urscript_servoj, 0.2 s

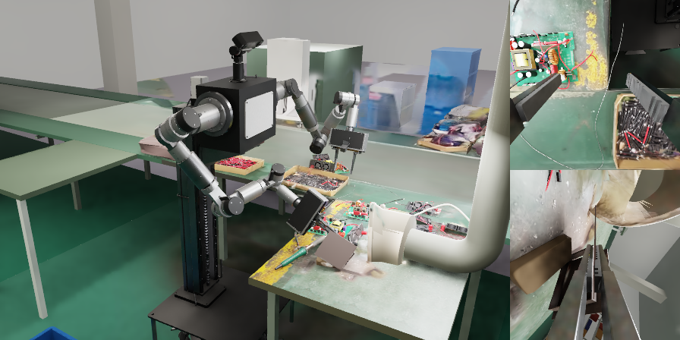R joints 122 -107 -159 -71 -41 87 -29, 509 -47 79, 90 -17 -41, 44 24 87, 2. L joints -108 -64 98 -132 -61 131 45, 388 386 169, -3 -25 -97, -100 6 1, 70. Torso joints 621. Base. Camera 949 -1444 851, -45 82 -34, 88 48 0
servoj([2.1375, -1.8722, -2.7710, -1.2474, -0.7099, 1.5114, -0.5137]) # right
rq_move(248) # right
servoj([-1.8838, -1.1198, 1.7129, -2.3124, -1.0658, 2.2793, 0.7791]) # left
rq_move(61) # left
set_torso([0.621])
set_base([0.000, 0.000, 0.0000])

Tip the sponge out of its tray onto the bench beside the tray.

servoj([2.1400, -1.8658, -2.7665, -1.2562, -0.7074, 1.5118, -0.5180]) # right
rq_move(255) # right
set_base([0.000, 0.000, -0.0004])
